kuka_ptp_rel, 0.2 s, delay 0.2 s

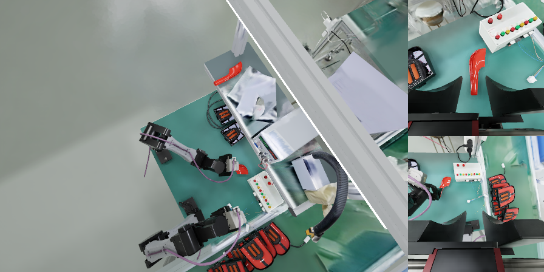R joints -3 50 91 -82 9 -4, 151 -268 340, 73 -20 -66, -12 -98 16, 41. L joints -52 95 50 12 -20 -13, 305 -84 92, 75 -41 -52, -48 -88 0, 60. Camera 124 -100 1252, 11 20 -97, 88 -48 0

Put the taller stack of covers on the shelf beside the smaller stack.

R: GRIP(42.0)
L: PTP_REL {A1 -0.01, A2 3.57, A3 -2.41, A4 5.70, A5 0.00, A6 0.00}
